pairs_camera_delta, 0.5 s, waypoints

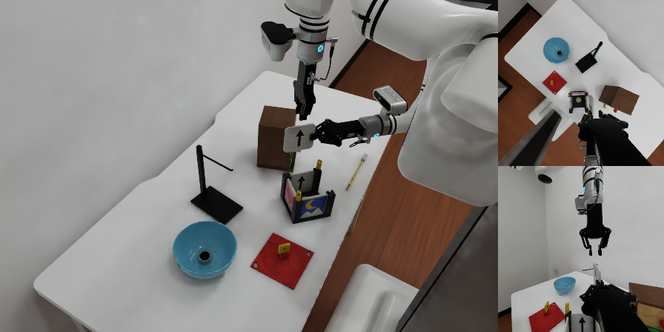R 162 -78 945, -97 17 -18, -25 -66 71, 5. L 125 -128 883, -1 73 69, -23 -67 71, 23. Camera 799, 1 -73 -68

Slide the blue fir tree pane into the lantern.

R: position x=-1 y=-3 z=-2 rotation rx=-0.1 ry=-0.2 rz=+0.5 grip=-5 | L: position x=+4 y=+0 z=+7 rotation rx=+0.1 ry=-0.4 rz=-0.5 grip=+1
